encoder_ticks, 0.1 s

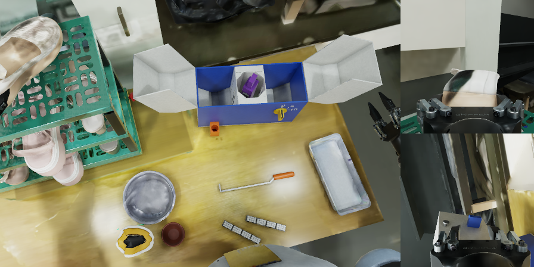R joints -108 53 63 102 148 -24 -6, 396 -514 231, 99 7 -14, -15 21 -96, 50. L joints -45 7 66 -96 -83 16 38, 548 393 557, 80 -58 -17, -59 -81 -1, 88. Camera 170 71 1178, 26 -7 -96, -26 -97 0
817,2655,2768,3203,3732,1775,1984,50,1531,2131,2794,952,1103,2227,2481,88

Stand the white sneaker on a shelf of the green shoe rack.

817,2655,2768,3203,3732,1775,1984,50,1600,2146,2756,943,1112,2220,2482,50
